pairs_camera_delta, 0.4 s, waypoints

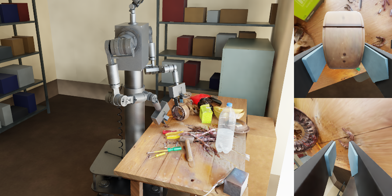R 128 170 1951, 30 60 74, -54 75 -39, 21. L 249 43 2053, 15 97 20, -69 25 -67, 55. Base. Camera 879, 0 -94 -34

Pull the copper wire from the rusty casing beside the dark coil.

R: position x=+30 y=-27 z=+44 rotation rx=+11.1 ry=+22.6 rz=+23.2 grip=+10 | L: position x=-1 y=-1 z=-1 rotation rx=+0.0 ry=+0.2 rz=-0.3 grip=-41 | base forward=+0 left=+0 turn_left=+0.0
